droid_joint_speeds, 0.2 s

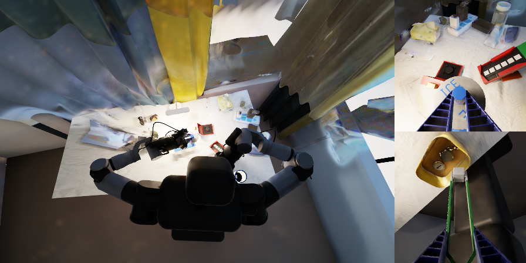R joints -59 -71 48 -133 -114 79 23, 143 -96 249, -39 35 -85, -66 -75 0, 35. L joints -30 70 -50 -125 56 19 88, 361 52 183, 42 -76 -50, -87 -49 1, 18. Camera 42 21 1297, 30 0 -95, 3 -100 1

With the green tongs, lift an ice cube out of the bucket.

[-0.21, 0.63, 0.37, 0.36, 0.31, 0.18, -0.20, 1.00, 0.00, 0.00, 0.00, 0.00, 0.00, 0.00, 0.00, 1.00]
